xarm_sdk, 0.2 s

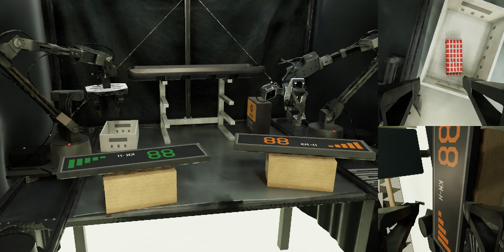R -133 -285 186, -80 25 -55, 53 -16 -84, 54. L 163 353 150, 29 4 -96, 27 -96 4, 54. Camera -1068 220 459, 95 -14 -29, -15 -99 0
right.set_servo_cartesian([-133.2, -285.2, 185.5, -123.3, 0.0, 72.8])
right.set_gripper_position(850)
left.set_servo_cartesian([163.1, 352.8, 150.0, 177.6, -17.0, 16.2])
left.set_gripper_position(838)

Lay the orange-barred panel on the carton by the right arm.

finish()
